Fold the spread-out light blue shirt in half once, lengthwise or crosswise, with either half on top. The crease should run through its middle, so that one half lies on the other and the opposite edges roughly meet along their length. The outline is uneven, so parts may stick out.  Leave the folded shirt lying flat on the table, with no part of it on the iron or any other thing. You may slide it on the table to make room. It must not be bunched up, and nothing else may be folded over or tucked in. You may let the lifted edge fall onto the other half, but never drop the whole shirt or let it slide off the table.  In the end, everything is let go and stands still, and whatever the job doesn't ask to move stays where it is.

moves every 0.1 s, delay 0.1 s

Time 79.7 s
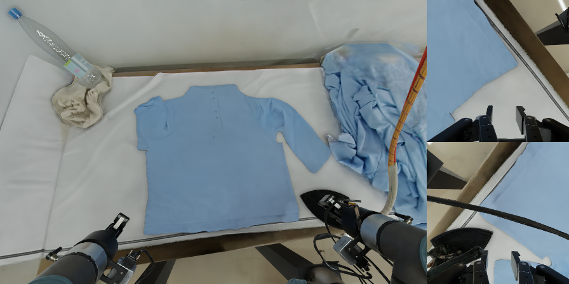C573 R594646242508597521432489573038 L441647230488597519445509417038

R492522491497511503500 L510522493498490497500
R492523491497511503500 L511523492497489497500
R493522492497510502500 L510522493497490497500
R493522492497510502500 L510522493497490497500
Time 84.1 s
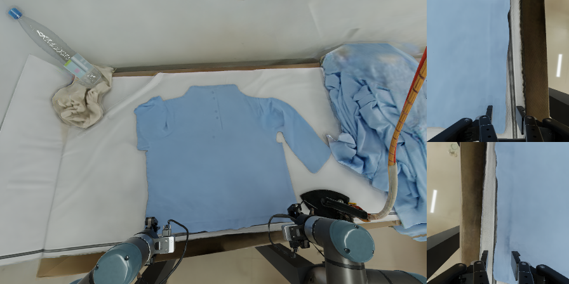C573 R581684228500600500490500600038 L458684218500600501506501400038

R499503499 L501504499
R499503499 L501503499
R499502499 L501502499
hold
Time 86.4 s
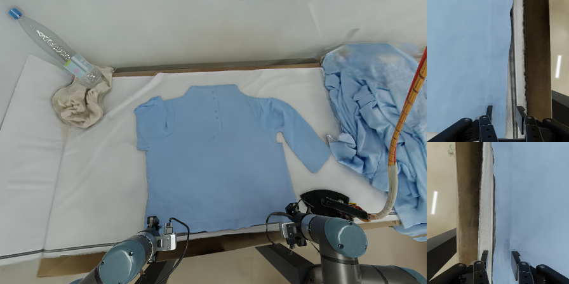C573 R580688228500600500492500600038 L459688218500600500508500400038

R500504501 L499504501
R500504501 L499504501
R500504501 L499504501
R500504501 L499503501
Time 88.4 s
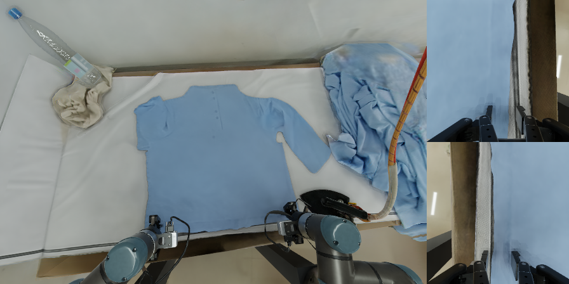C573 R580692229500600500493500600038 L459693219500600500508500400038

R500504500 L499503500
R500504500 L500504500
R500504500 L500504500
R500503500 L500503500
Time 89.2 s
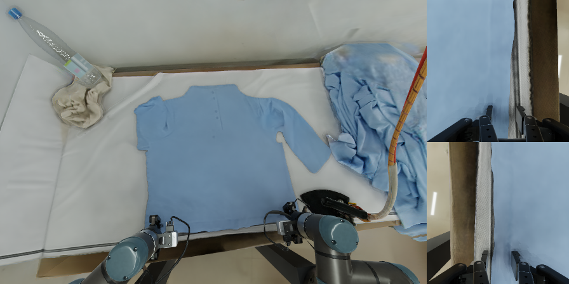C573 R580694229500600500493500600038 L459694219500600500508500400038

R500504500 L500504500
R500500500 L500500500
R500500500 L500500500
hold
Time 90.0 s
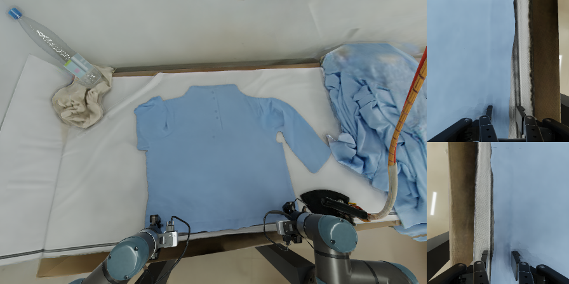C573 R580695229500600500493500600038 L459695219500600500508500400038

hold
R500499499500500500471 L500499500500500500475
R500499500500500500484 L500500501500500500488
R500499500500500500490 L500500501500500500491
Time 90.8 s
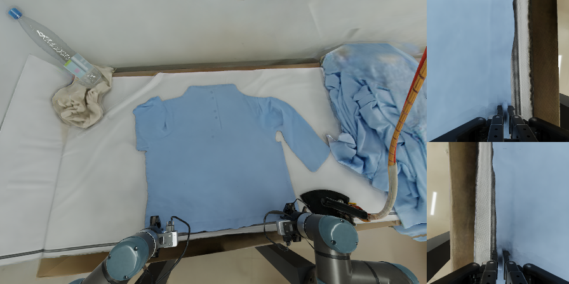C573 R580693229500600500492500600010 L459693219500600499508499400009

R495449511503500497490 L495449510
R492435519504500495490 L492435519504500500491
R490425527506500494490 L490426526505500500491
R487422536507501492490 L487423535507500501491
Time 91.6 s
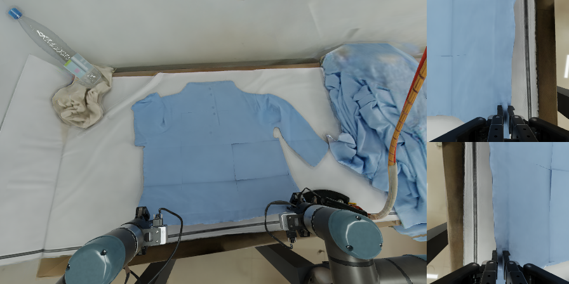C573 R576664241509599508493493599010 L454664231499600507508507401009

R484443557509501491490 L483444555508500501491
R482442564510501490490 L481443563509500501491
R481442570511502489490 L481443569510500501491
R485456555509502491490 L485457554508500500491
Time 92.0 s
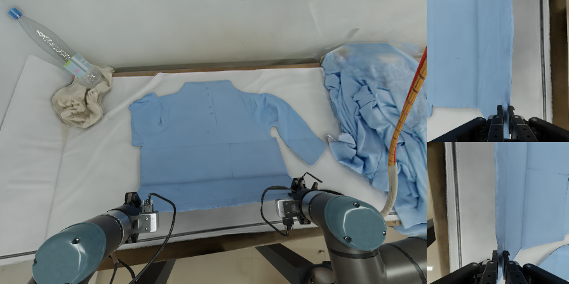C573 R572651255517597515493486599009 L450651245499599514507514401009

R484457557509502491491 L485457556508500500491
R484457559510502491491 L485457559509500500491
R484454566510502490491 L485454565510500501491
R484451571511502490491 L485451571510500501491
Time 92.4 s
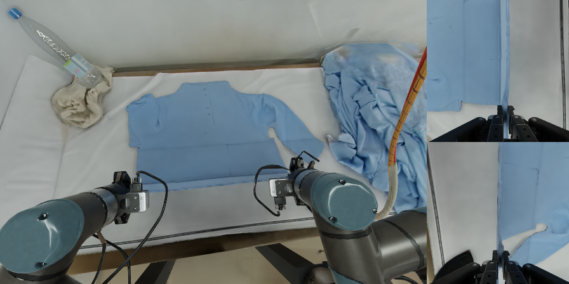C573 R569640269525594522493479597009 L447640259498598521508521403009

R484450574511503490491 L485450574511500501491
R486452572511503491491 L487452572510500501491
R488455569511503492491 L489454569510500501491
R491460562511503493491 L491460562510500501491
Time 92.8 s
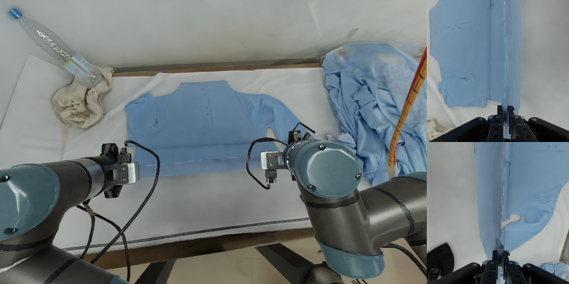C573 R565628286533589530493471595009 L443629276497596529507529405009

R493465556510502494491 L493464555509500501491
R494473546508502496491 L495473546508500500491
R495480538506501497491 L497480538506500500491
R496486532504501498491 L498487532504500500491
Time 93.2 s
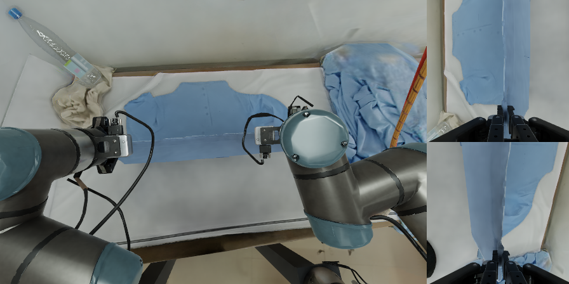C573 R564621299538585536493464593009 L442621289497593536507536407009

R497490529503500499491 L498490528503500500491
R497492527 L499492526
R497494526503500500491 L499493525502500500491
R498495523 L499494522
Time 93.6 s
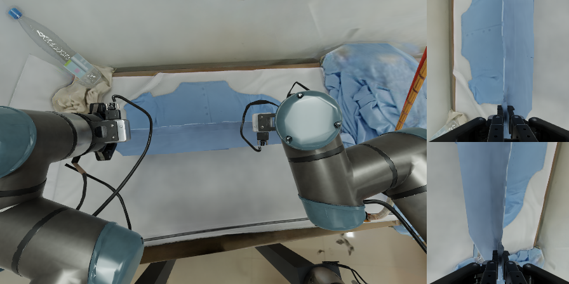C573 R563618304539584538493462592009 L441619294496592538507538408009

R498498522 L499497522
R498500523 L499500522502500500491
R498503524 L500503523
R498504525502500500491 L500504524
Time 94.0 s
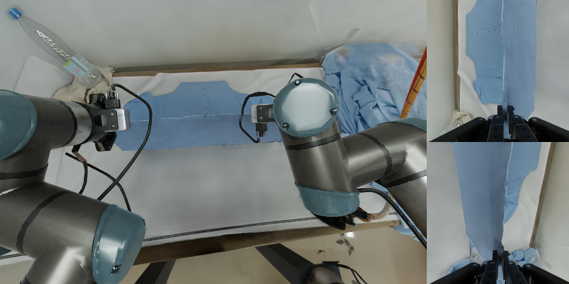C573 R562618310539583539493460591009 L441618300496592539507539408009

R498505525 L500505524
R498505525 L499505525502501500491
R498506525 L499506525
R498505520 L500505520
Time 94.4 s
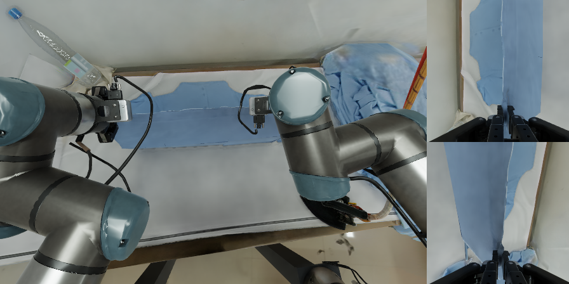C573 R562619316539583540493459591009 L440619306496591540507540409009

R499506520 L500507519
R499508520 L500508518
R499510521 L500510519
R498512521 L500512520
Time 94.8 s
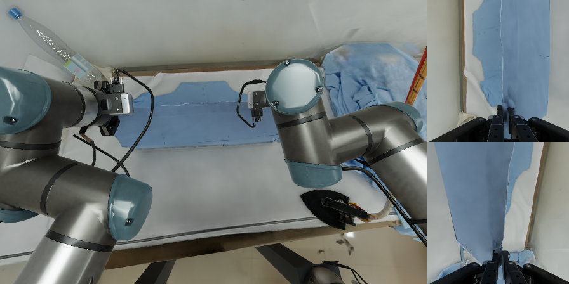C573 R562621321539583540493459591009 L440621311496591541507541409009

R498513522 L499513521
R498513522501500500491 L499513521
R498513521 L499513521
R498513521 L499513520
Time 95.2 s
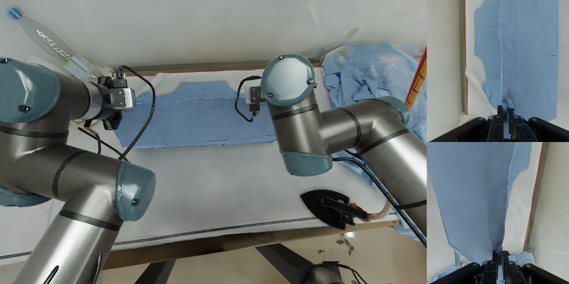C573 R561624326539583541493459591009 L439624316496591541507541409009

R499514521 L500514520
R499515521 L500515519
R499515521 L500516519
R499516521 L500516519
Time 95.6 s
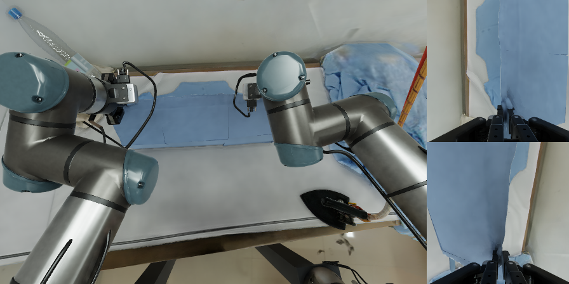C573 R561627330539582541493458591009 L439627320496591541507541409009

R499516520 L499516519
R499514518 L500515518
R499515518 L500515517
R499515518 L500516517
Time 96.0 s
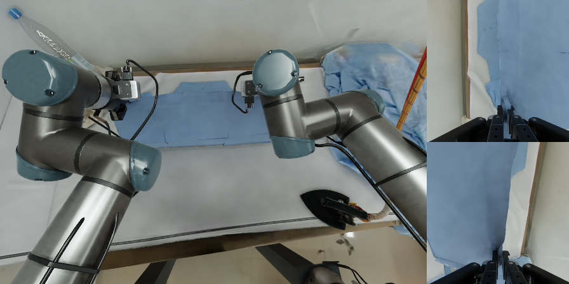C573 R560631335539582541493458591009 L439631325496591541507541409009

R499516519 L499516517
R499517519 L499517518
R499517519 L499517518
R499518519 L499518518
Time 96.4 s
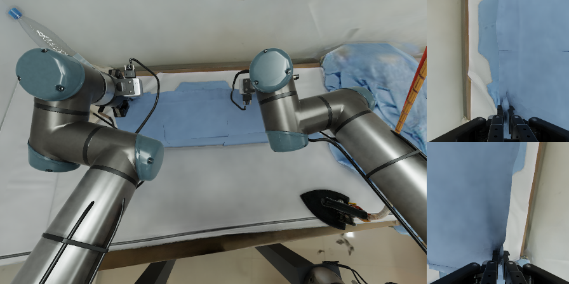C573 R560634339539582541493458591009 L438634329496591541507541409009

R499517518 L500517517
R499517518 L500517517
R499517518 L500517517
R499517518 L499517517
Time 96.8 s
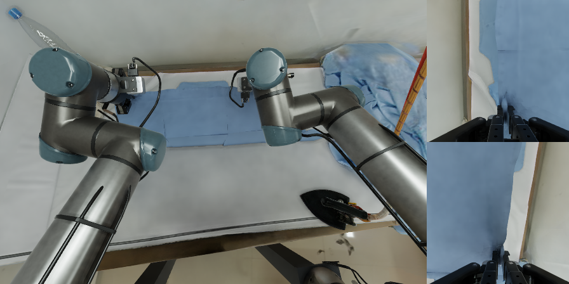C573 R560638343539582541493458591009 L438638333496591541507541409009

R499517519 L499517517
R499518519 L499517518
R499518519 L499518518
R499517518 L499517517
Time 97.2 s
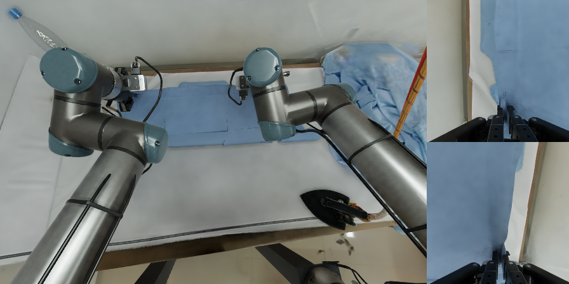C573 R559642347539582541493458591009 L438642337496591541507541409009

R499517518 L499517517
R499517518 L499517517
R499518518 L499518517
R499519518 L499518517
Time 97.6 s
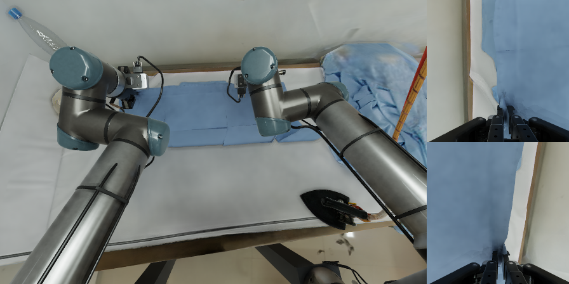C573 R559645351539582541493458590010 L438646341496591541507541409009

R499520518 L499519517
R499520518 L499519518
R499518517 L499518517
R499518517 L499518517
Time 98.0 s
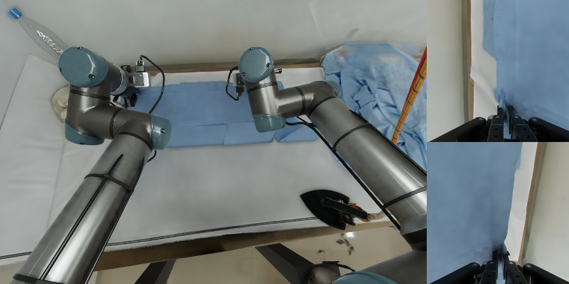C573 R559650355539582541493458591010 L437650345496591541507541409009

R499519517 L499518516
R498519518 L499519516
R498520518 L499519516
R498520518 L500520516
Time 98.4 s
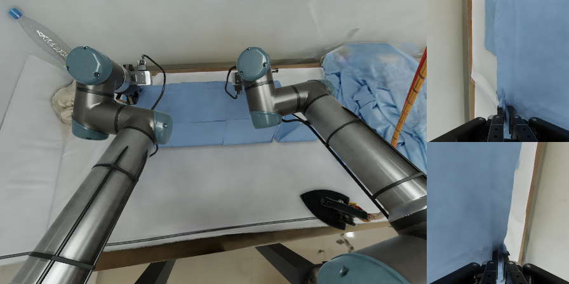C573 R559654359539582541493458591009 L437654349496591541507541409009

R499520518 L500520516
R499518516 L500518514
R499518515 L500519514
R499518515 L500518514
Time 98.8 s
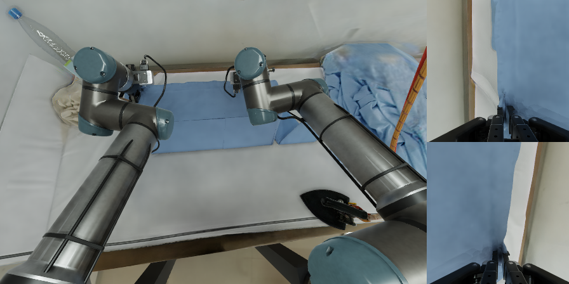C573 R558659363539582541493458591009 L436659353496591541507541409009

R499519515 L500519515
R499520516 L500520515
R499520516 L500520515
R499521516 L500520515
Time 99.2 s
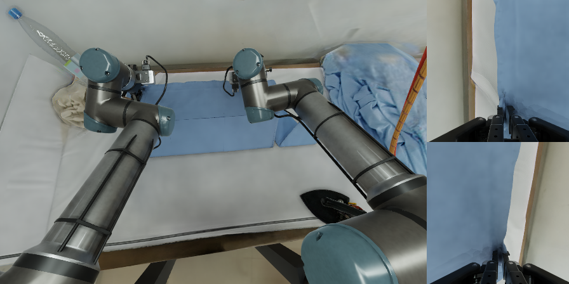C573 R558663366539582541493458591009 L436663356496591541507541409009

R499518514 L500517513
R499518513 L501518512
R499519512 L501519512
R499520513 L501520512
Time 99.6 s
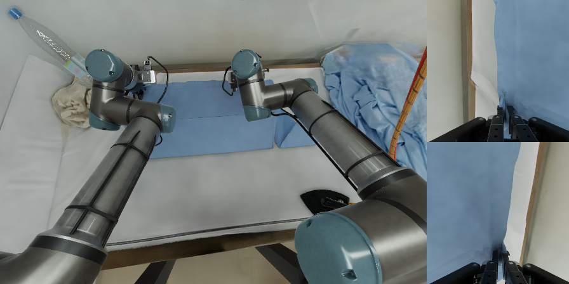C573 R558667369539582541493458591009 L436668359496591541507541409009

R499521513 L501521512
R499522513 L500522512
R499522513 L500522512
R499517510 L501517510
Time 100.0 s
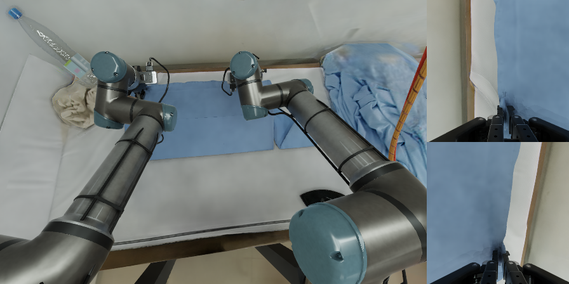C573 R557672372539582541493458591009 L436672362496591541507541409009

R499518509 L501517509
R500517509 L501517508
R500518508 L501517507
R500518508 L501517507
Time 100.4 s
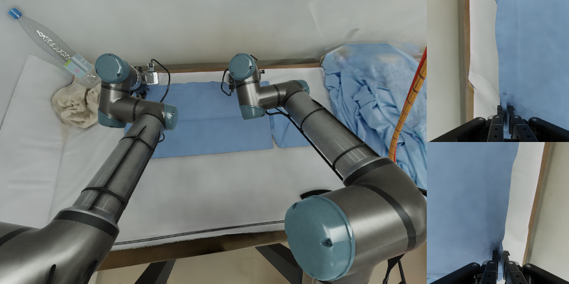C573 R557676374539582541493458591009 L435676364496591541507541409009

R500517507 L501517506
R500516507 L501516506
R500515506 L501515505
R499514506 L501513505
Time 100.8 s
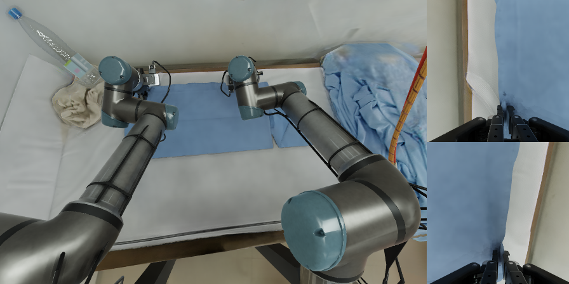C573 R557680376539582541493458591009 L435680366496591541507541409009

R500510505 L501510504
R500509504 L501509503
R500509504 L501508503
R500509503 L501508502
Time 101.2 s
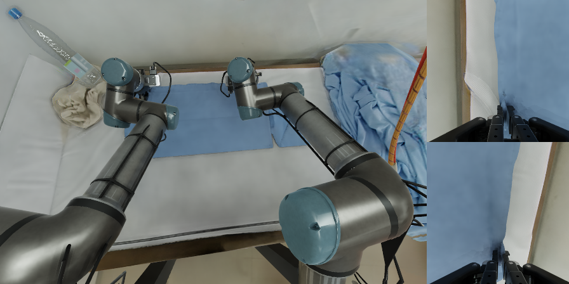C573 R557683377539582541493458591009 L435683367496591541507541409009

R500509503 L502508502
R500508503 L502508502
R500507503 L502508502
R500507503 L501507502
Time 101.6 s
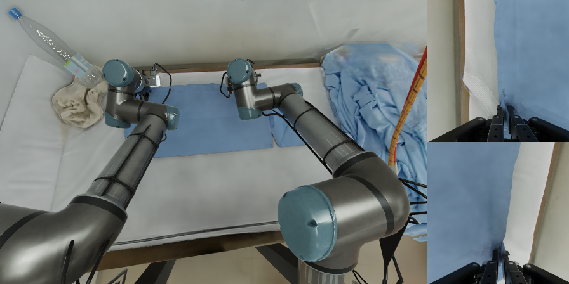C573 R557684377539582541493458591009 L435684367496591541507541409009

R500506502 L501506502
R500506502 L501506501
R500506502 L501505501
R500506502 L501505501
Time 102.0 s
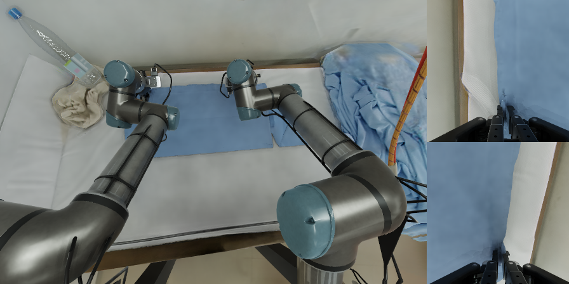C573 R557686377539582541493458591009 L435686367496591541507541409009

R500505502 L502505501
R500505502 L502505501
R500505502 L502505501
R500505502 L501505501
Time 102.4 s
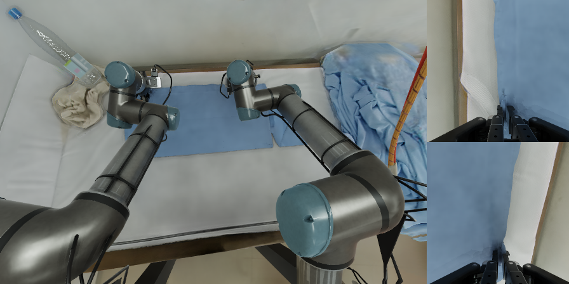C573 R557687378539582541493458591009 L435687368496591541507541409009

R500505502 L501505501
R500505502 L501504501
R500505502 L501504501
R500504502 L501504501
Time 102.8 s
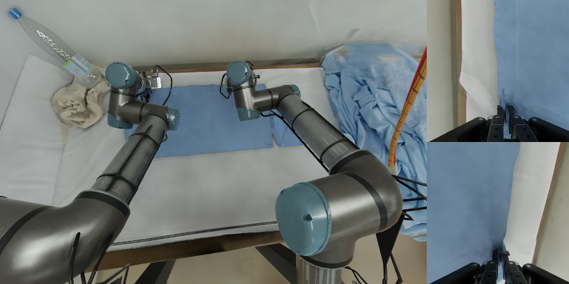C573 R557687378539582541493458591009 L435688368496591541507541409009

R500503502 L502503501
R500503501 L502502501
R500502501 L502501501
hold
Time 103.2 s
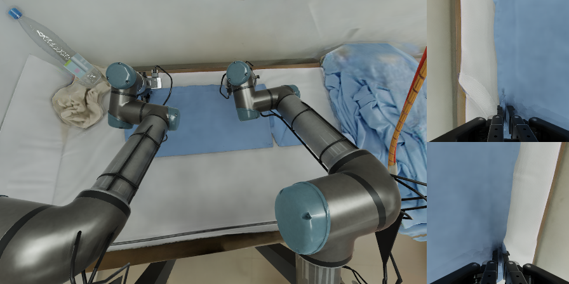C573 R557688378539582541493458591009 L435688368496591541507541409009

hold
hold
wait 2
R500500500500500500515 L501500500501500500515
R500500500500500500515 L501500500501500500515
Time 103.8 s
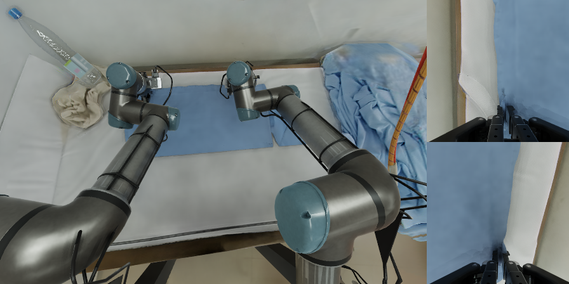C573 R557689378539582541493458591009 L435688368496591541507541409009

R499500500500500500515 L500500499501500500515
R499500500500500500515 L500501499500500500515
R500499500500500500512 L499501498500500500507
R500500499 L498500499
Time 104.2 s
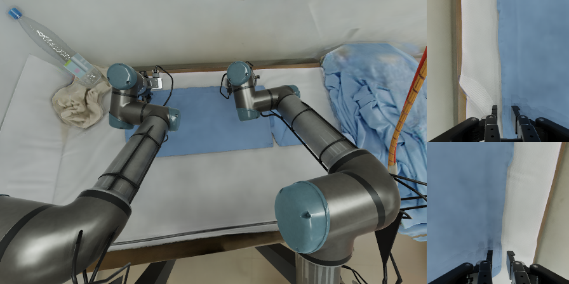C573 R557689378539582541493458591024 L436689368497591542507542409024

R500500499 L498500499
L498499500
L498499500
L499498500
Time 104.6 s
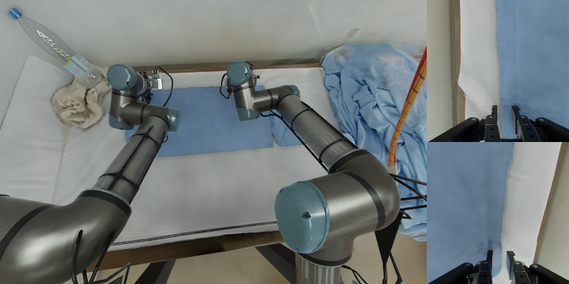C573 R557689378539582541493458591024 L436689368497591542507542409024

hold
hold
R500487501501500500528 L501489500500500500528
R500476501501500500528 L501478500500500500528
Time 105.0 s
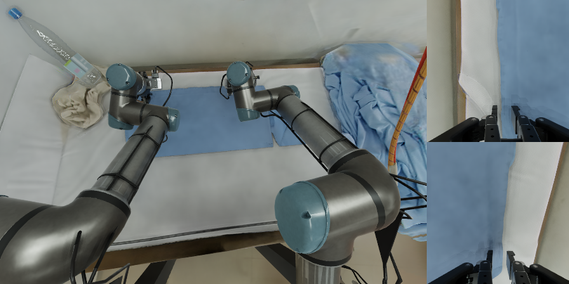C573 R557689378539582541493458591024 L435688368497591542507542410024

R500456494500500500540 L501458493500500500540
R501439486500500500540 L502440487500500500540
R502427474500500500540 L503427475500500500540
R503421463500500500540 L504422463500500500536
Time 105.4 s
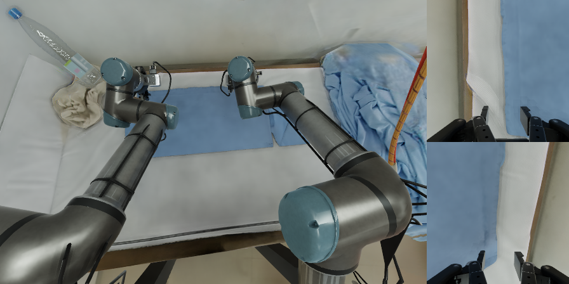C573 R557678376539582541493458590059 L435677366497591542507542410063

R504422451500500500529 L505422451500500500525
R504441459500500500523 L504441458500500500523
R504444452500500500519 L505444452500500500512
R505446445500500500507 L505447445
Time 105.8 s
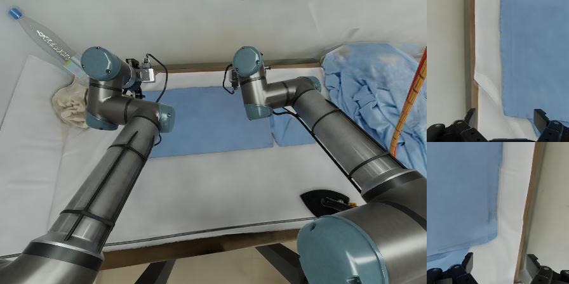C573 R558660366539582542493458590088 L436660356497591542507542410087

R505444436 L506445437
R505445434 L506446434
R505448435 L506448435
R504462451 L505463451
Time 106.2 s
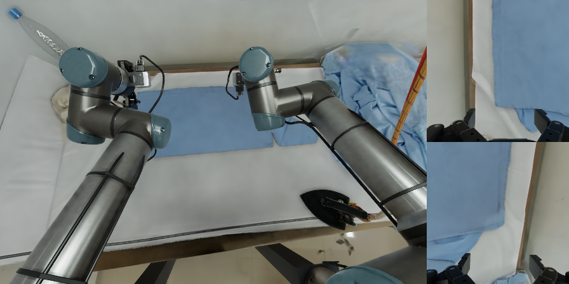C573 R559648354539582542493457590087 L437648344497591542507542410087

R503475467 L503476467
R502487481 L502487481
R501494491 L502495490
R501498496 L501498495
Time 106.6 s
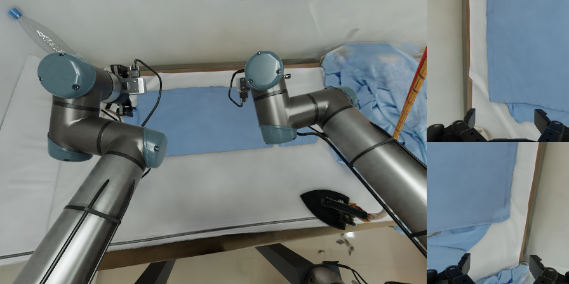C573 R560641344539582542493457590087 L438641334497591542507542410087

L501500498
hold
hold
hold
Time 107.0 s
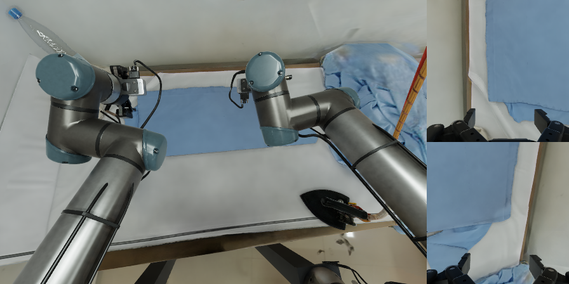C573 R560641343539582541493458590087 L438641333497591542507542410087

hold
hold
hold
hold
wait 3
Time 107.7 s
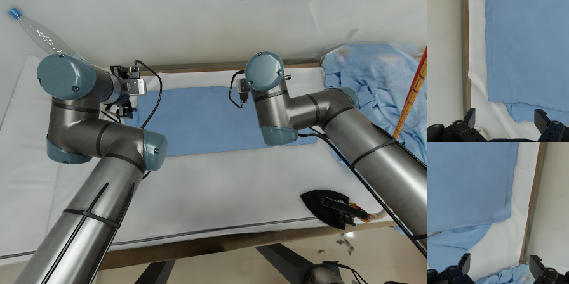C573 R560641343539582541493458590087 L438641333497591542507542410087

hold
hold
hold
hold
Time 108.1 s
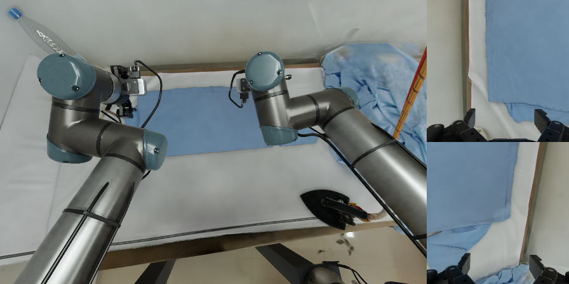C573 R560641344539582542493458590087 L438641333497591542507542410087

hold
hold
hold
hold
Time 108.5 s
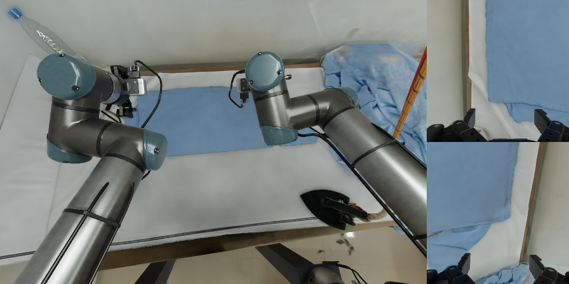C573 R560641344539582542493458590087 L438641333497591542507542410087

done
